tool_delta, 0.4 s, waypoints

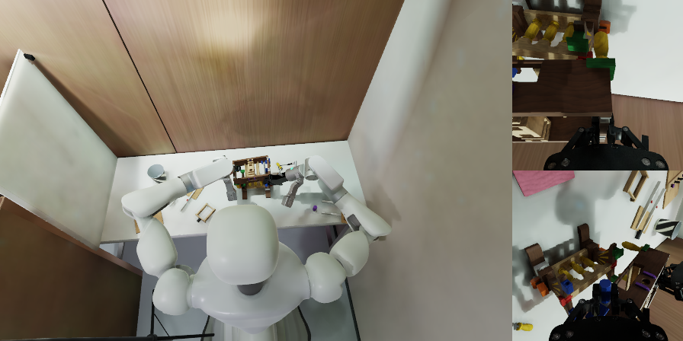R 24 1115 614, -71 69 13, -70 -71 -5, 13. L -135 1113 686, 9 86 50, -99 15 -7, 8. Camera 1298, -2 85 52, 100 3 0

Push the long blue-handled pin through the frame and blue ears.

R510500499500500500487 L500500500500500500492
